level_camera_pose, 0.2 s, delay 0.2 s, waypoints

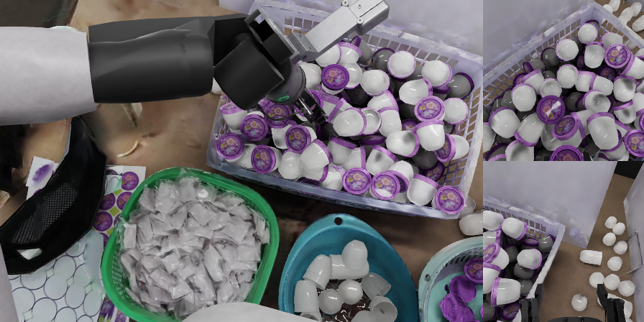R 455 679 265, 0 57 82, 100 -4 3, 70. L 105 682 335, 35 91 24, 55 1 -83, 45. Camera 900, 0 94 33, 100 0 0
R614670316500557582600496503070 L526670334535591524555501417045

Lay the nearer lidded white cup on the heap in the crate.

L526673334535591524555501417058
